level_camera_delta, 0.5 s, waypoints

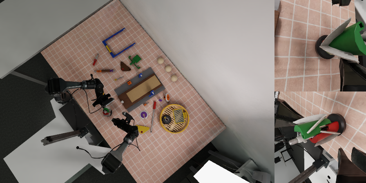R -166 1312 -23, -67 67 31, 54 73 -41, 18. L -247 1306 78, 4 80 -60, -73 -39 -57, 2. Camera 1400, 0 99 14, 100 0 0

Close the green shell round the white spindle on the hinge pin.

R500500500500500500499 L497504500501500501498
